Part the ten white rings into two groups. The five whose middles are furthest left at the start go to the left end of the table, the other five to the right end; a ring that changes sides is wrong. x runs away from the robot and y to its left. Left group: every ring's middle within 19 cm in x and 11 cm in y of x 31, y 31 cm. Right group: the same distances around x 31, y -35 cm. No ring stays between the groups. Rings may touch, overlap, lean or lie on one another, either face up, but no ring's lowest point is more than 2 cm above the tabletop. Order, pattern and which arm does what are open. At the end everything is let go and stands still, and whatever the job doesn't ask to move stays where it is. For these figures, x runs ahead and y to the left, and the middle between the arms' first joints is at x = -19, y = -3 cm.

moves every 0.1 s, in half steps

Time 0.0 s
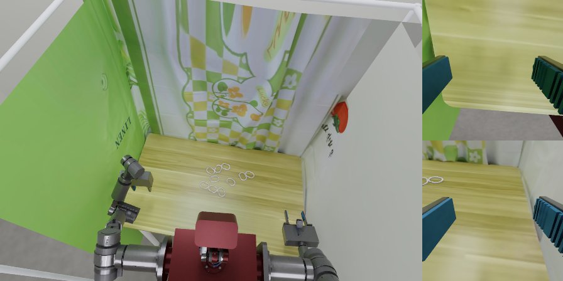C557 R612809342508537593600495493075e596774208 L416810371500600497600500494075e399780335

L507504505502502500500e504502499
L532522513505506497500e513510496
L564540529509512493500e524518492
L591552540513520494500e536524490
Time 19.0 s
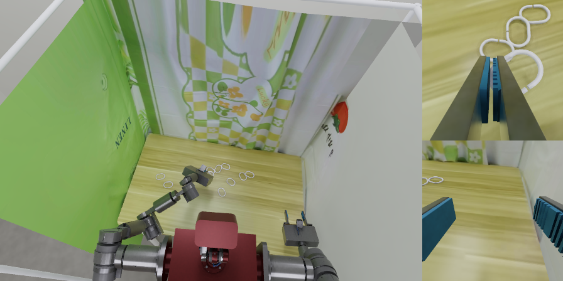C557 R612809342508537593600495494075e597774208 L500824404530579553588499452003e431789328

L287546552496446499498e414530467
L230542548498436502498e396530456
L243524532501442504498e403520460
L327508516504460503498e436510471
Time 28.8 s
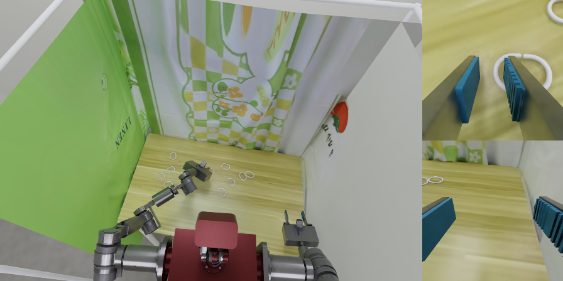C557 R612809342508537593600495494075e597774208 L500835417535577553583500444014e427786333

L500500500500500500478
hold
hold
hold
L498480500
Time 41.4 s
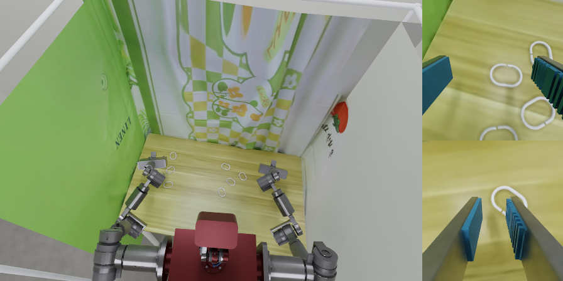C557 R590826411514582555597499477022e601788315 L427819423494577563599499510074e406791325

R323530466500436500500e495514481
R334532450498440502500e495514481
R390526457498460500500e496508487
R457510481500486500500e499504494
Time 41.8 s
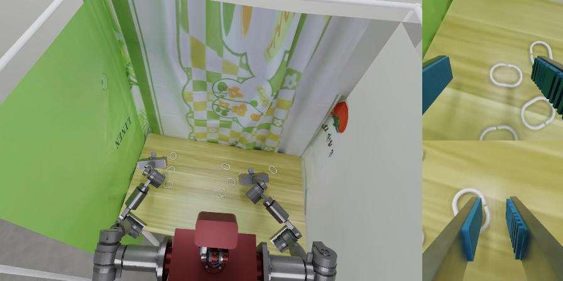C557 R561832403493583555599499513022e600790312 L427819423494577563599499510074e406791325

R492502497
hold
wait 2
R498510500
R496522499
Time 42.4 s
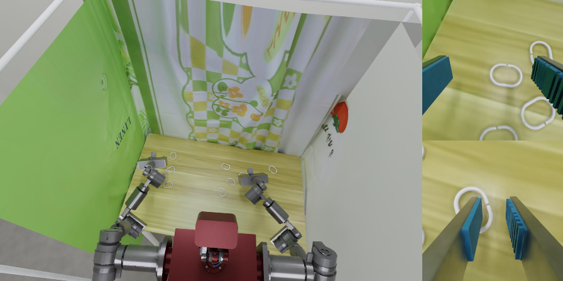C557 R561833403493583556599499513022e600791311 L427819423494577563599499510074e406791325

R496524499
R496518501
R498508500500500500478
R500500500500500502478
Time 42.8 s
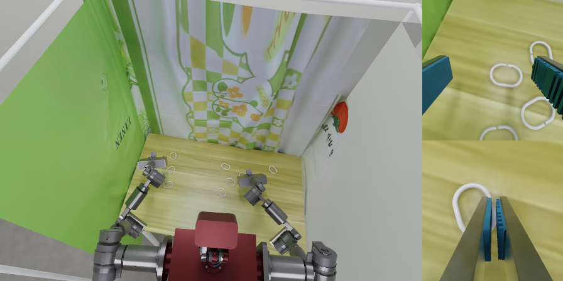C557 R560835404493582556599500513004e600791310 L427819423494577563599499510074e406791325

hold
hold
hold
R500488498
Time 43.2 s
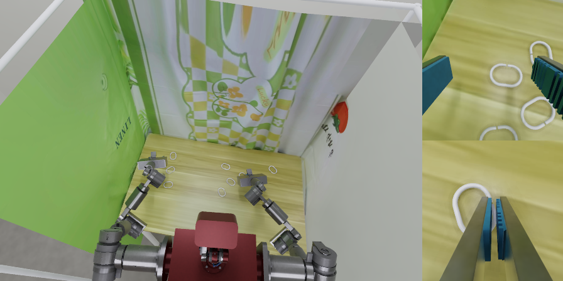C557 R560835403493583556599500513004e600791310 L427819423494577563599499510074e406791325

R504472499
R516458501
R526452500
R516472501
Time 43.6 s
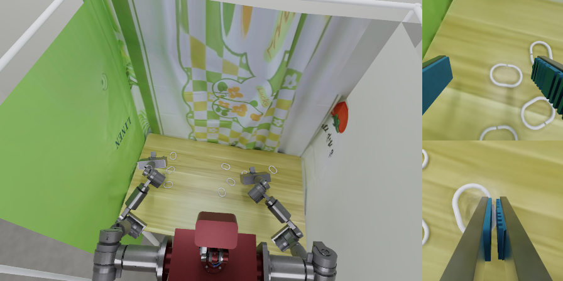C557 R563828403493583555599500513004e602790312 L427819423494577563599499510074e406791325

R504494501
hold
hold
R532506503500514500497e501504496
R607518504500548500497e505514483
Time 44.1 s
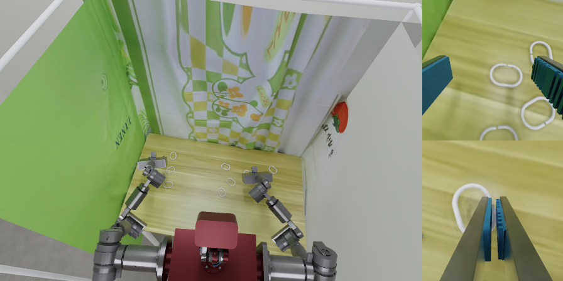C557 R566827404495583556600500509004e602790312 L427819423494577563599499510074e406791325

R659528494500570500497e507520471
R632526486498556498497e506516477
R556510491500524498497e502506490
R509502497
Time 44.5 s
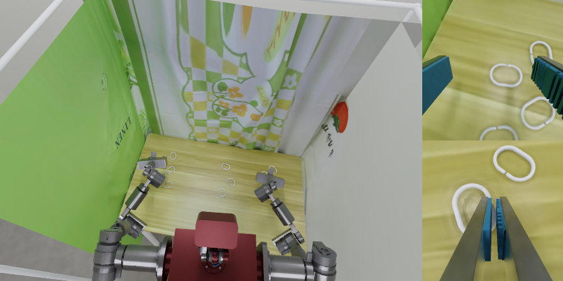C557 R591832402516583553596499472004e603793307 L427819423494577563599499510074e406791325

hold
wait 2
R500512500
R500524500
R500524500
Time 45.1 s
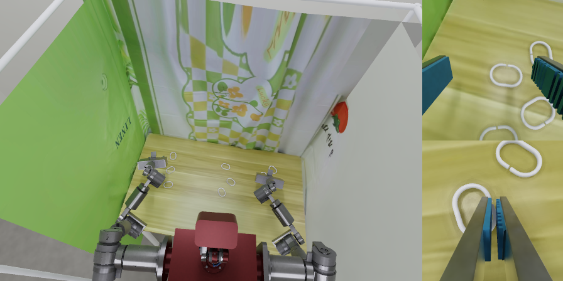C557 R590835402516583554596500472004e603794306 L427819423494577563599499510074e406791325

R500510500500500500519
R500500500500500500519
R498482500500500500508
R496466499
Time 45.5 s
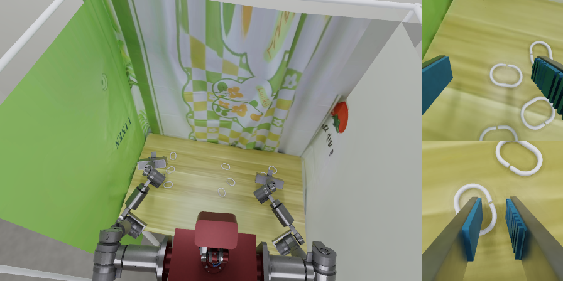C557 R590833402516583554596500472022e603793307 L427819423494577563599499510074e406791325

R482450499
R468440497
R478462498
R494492501
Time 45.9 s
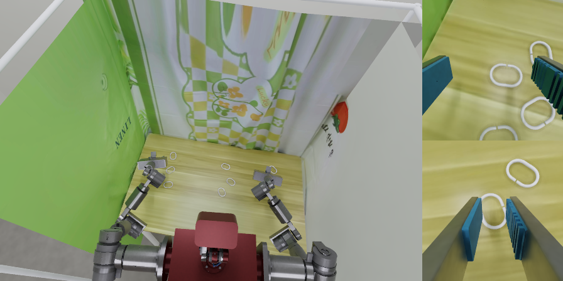C557 R586824402516583554596500472022e600791311 L427819423494577563599499510074e406791325

hold
hold
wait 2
R447508501498480500500e494498501
R325526493498434500500e479496503
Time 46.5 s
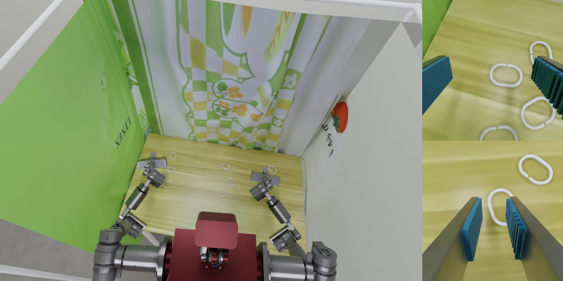C557 R576826402509583555599499486022e599791311 L427819423494577563599499510074e406791325

R244540467498404500500e469496501
R297536454498424502500e476498500
R415514476500470502500e490500498
R487502496
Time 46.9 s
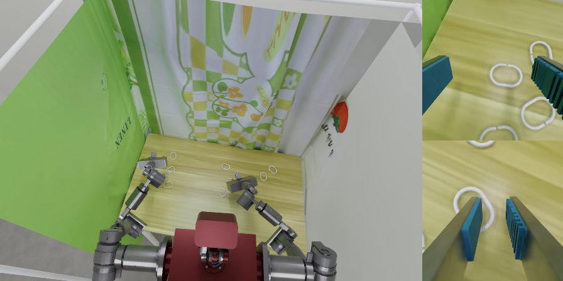C557 R543832395485584553596499528022e595790311 L427819423494577563599499510074e406791325

hold
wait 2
R498512500
R496524499
R496528499
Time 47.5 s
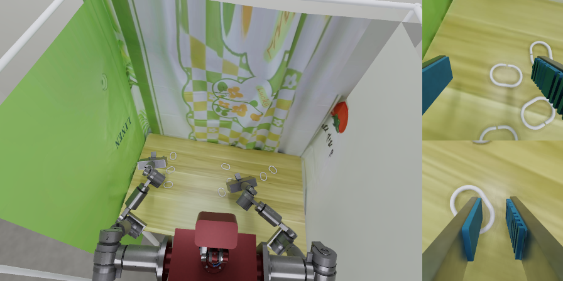C557 R542835396485584553596499528022e595791311 L427819423494577563599499510074e406791325

R498518500
R500504500500500500478
R498500500500500500478e509496506
Re509496506
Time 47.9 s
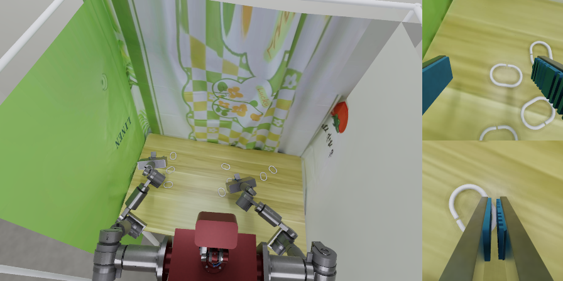C557 R542835396485583553596499528005e595791311 L427819423494577563599499510074e406791325

hold
hold
R504482499
R506464499
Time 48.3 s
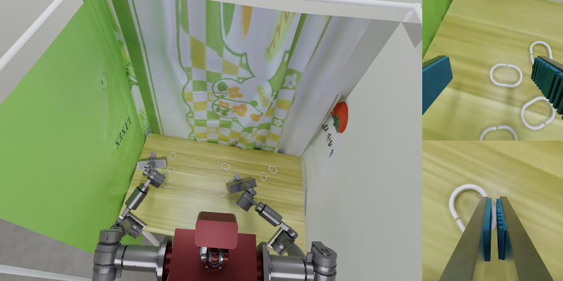C557 R542834395485584553596499528004e596790311 L427819423494577563599499510074e406791325

R518446499
R533436495
R525462498
R506492501
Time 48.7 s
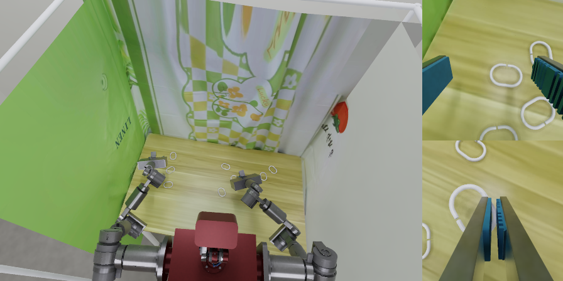C557 R547824395485583553596499528004e598789314 L427819423494577563599499510074e406791325

hold
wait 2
R520502503500508502497e503506492
R577504511501528504497e509520473
R646512510503550505497e514534452
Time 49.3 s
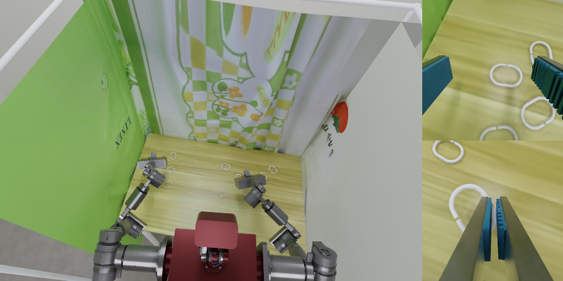C557 R558824397492583556599501514004e599791310 L427819423494577563599499510074e406791325

R700526495502568502497e515540436
R722536468498574500497e514538431
R701534452496564497497e512530441
R631524457497540495497e506518463
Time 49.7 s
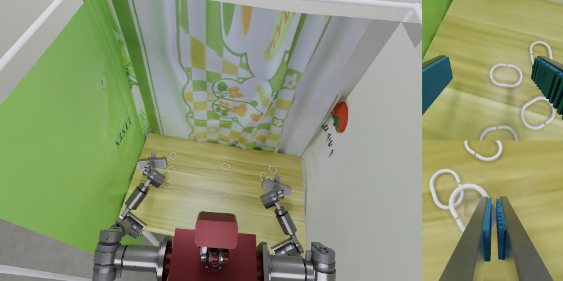C557 R601831390519583553594500466004e602798297 L427819423494577563599499510074e406791325

R550510480498514498497e502506486
R509502497
R500500500
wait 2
R500512500
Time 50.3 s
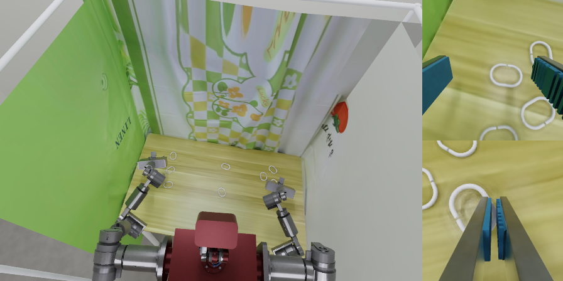C557 R604832388521583551593500463004e603799296 L427819423494577563599499510074e406791325

R500524500
R500524500
R500512500500502500519
R500502500500500500519
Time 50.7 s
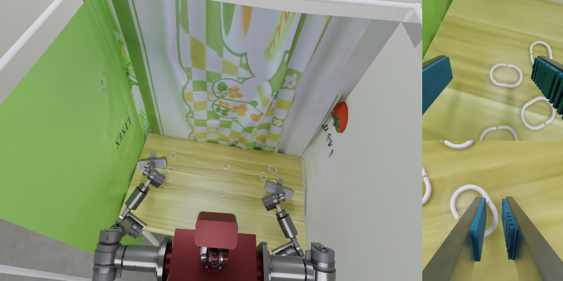C557 R604835389521583552593500463019e602800294 L427819423494577563599499510074e406791325

R498480500500500500508
R496460501
R482444509
R467434517
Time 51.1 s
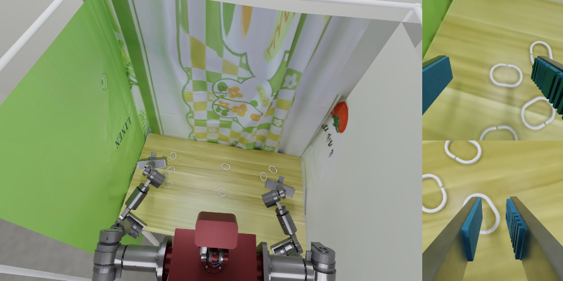C557 R602827390521583551592500462022e601798299 L427819423494577563599499510074e406791325

R478462511
R493490503
hold
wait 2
R488500508500496500500e499498504
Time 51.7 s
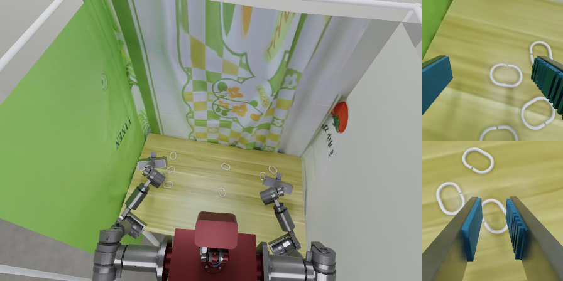C557 R599823391521583551593500463022e599796303 L427819423494577563599499510074e406791325

R457504529502486498500e494492513
R413506557506474499500e486488522
R379510571508464499500e481482531
R358514576510458500500e478476535
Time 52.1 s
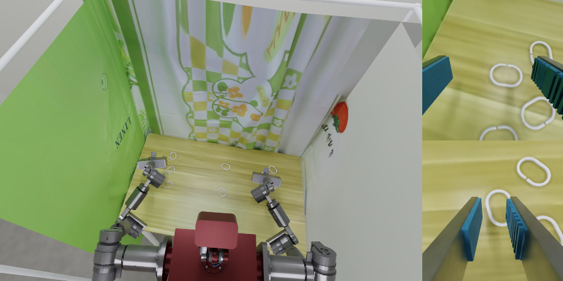C557 R579826403510581558599500483022e596793308 L427819423494577563599499510074e406791325

R348516572510456500500e475472538
R350518562510458502500e473470540
R364518552510462502500e474470536
R386516542510468500500e474470532
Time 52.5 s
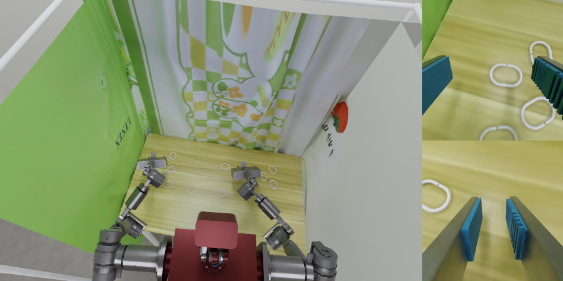C557 R548830416491576564599501514022e591787315 L427819423494577563599499510074e406791325

R409512533508476499500e477472527
R439506526506484501500e482478521
R465502516504490501500e490488511
R487500504e497496504
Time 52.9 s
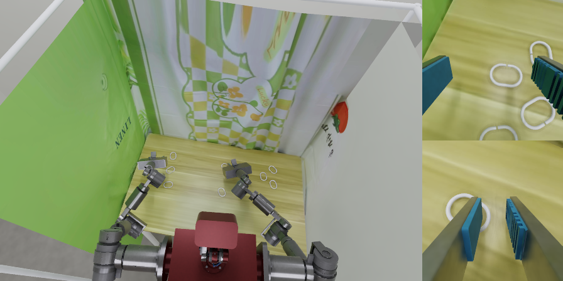C557 R537831421484574566597500524022e587783319 L427819423494577563599499510074e406791325

hold
hold
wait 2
R496512501
R496524501
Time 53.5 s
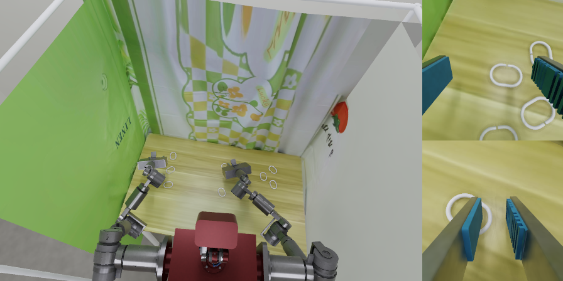C557 R537832421484574566597500525022e587783319 L427819423494577563599499510074e406791325

R494526501
R496516499
R498504500500500500478e511496506
R500502500500500500478e511494508
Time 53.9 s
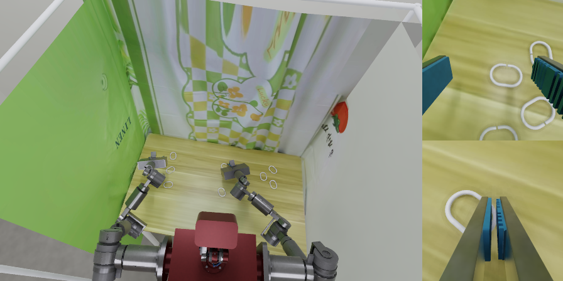C557 R535835421483573566597500525004e587783319 L427819423494577563599499510074e406791325

hold
hold
hold
R502482500
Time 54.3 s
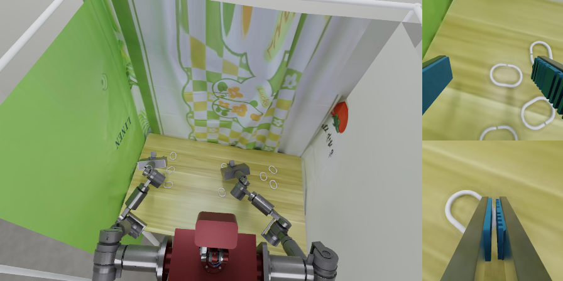C557 R535835421483573566597500525004e588782320 L427819423494577563599499510074e406791325

R504464499
R520446501
R536438506
R522464504e530488515
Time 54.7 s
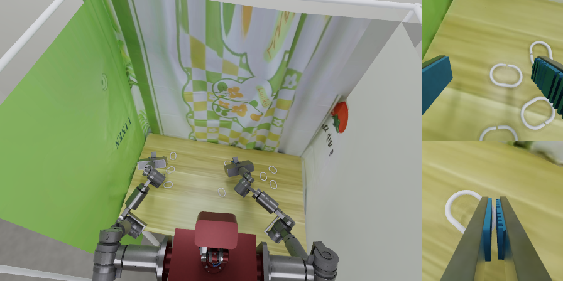C557 R539825421483574566597499525004e591781321 L427819423494577563599499510074e406791325

R506492501e515492509
hold
hold
hold
R529504509500510500497e506502499
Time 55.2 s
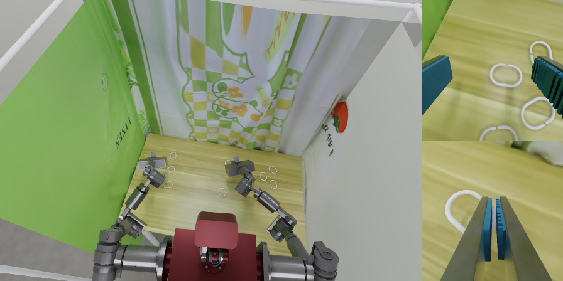C557 R540824421484574565597500525004e593780323 L427819423494577563599499510074e406791325

R608518524498534500497e521508493
R687528531498556500497e539516486
R728532522500568500497e548518482
R714526505502562498497e544516481
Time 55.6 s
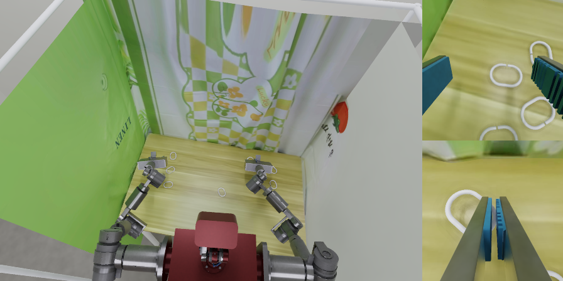C557 R580830426512574566598500482004e601783320 L427819423494577563599499510074e406791325

R643516495502540498497e529510487
R555506497500516498497e511502496
R508502499
hold
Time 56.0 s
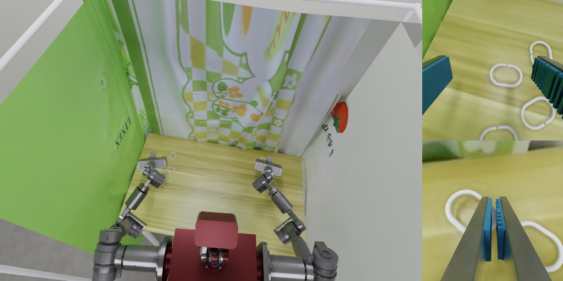C557 R594831426521573564595499469004e604784319 L427819423494577563599499510074e406791325

hold
hold
R500510500
R500524500
R500524500
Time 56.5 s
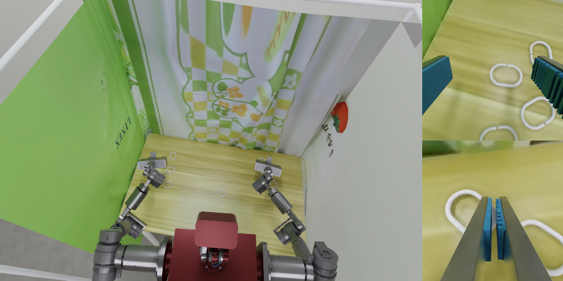C557 R594834426521573564595500469004e604785318 L427819423494577563599499510074e406791325

R500510500500500500520
R500500502500500500520
R496480499500500500507
R494462497
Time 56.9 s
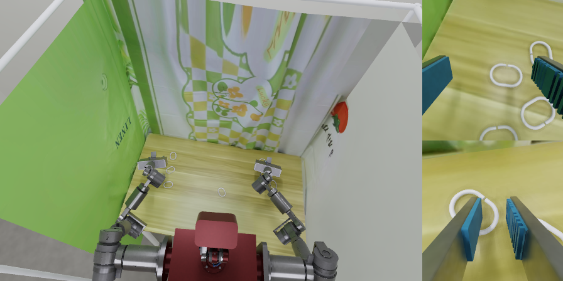C557 R593833426521574564595499469023e603785318 L427819423494577563599499510074e406791325

R484446489
R471434481
R484462489
R496490497
